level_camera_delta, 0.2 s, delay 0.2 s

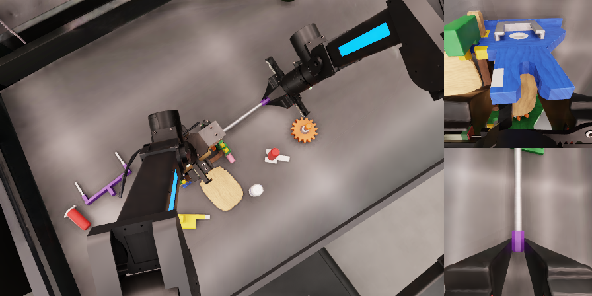R 116 728 275, -54 84 -12, -57 -26 78, 15. L -74 726 133, 18 96 23, -59 -8 80, 56. Camera 767, -1 98 19, 100 1 0

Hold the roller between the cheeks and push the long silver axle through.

R491500493500500500485 L500500500500500500459
